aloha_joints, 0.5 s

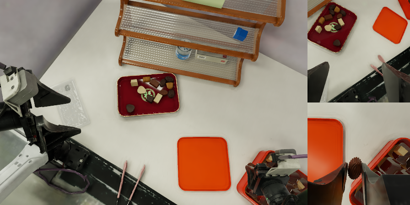R joints -8 64 39 -26 -29 -31, 282 -284 115, 63 38 -67, 52 -85 1, 22. L joints -2 35 69 -68 35 5, 135 213 319, 70 -56 -44, -50 -83 24, 86. Camera 150 -2 761, 23 14 -96, 51 -86 0
[-0.032, 0.612, 1.204, -1.180, 0.612, 0.092, 1.00, -0.142, 1.114, 0.675, -0.446, -0.499, -0.546, 0.25]

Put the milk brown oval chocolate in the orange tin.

[-0.032, 0.612, 1.204, -1.180, 0.612, 0.092, 1.00, -0.482, 1.183, 0.727, -0.625, -0.788, -0.932, 0.18]
